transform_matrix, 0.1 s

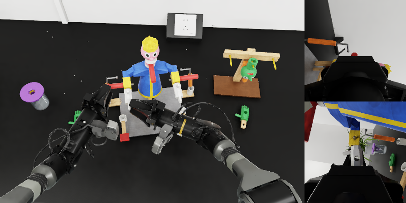R 484 29 167, 38 91 13, 15 7 -99, 49. L 529 109 178, 90 -44 0, 0 0 100, 30. Camera 135 -4 824, 49 -2 -87, -3 -100 1
right matrix: 0.911 0.146 0.385 0.484 -0.398 0.075 0.914 0.029 0.104 -0.986 0.126 0.167; gripper: 0.049
left matrix: 0.443 0.000 0.896 0.529 0.896 0.004 -0.443 0.109 -0.004 1.000 0.002 0.178; gripper: 0.030

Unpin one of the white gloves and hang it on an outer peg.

right matrix: 0.905 0.151 0.397 0.491 -0.410 0.064 0.910 0.037 0.112 -0.986 0.119 0.169; gripper: 0.050
left matrix: 0.444 -0.003 0.896 0.536 0.896 0.005 -0.444 0.105 -0.003 1.000 0.005 0.179
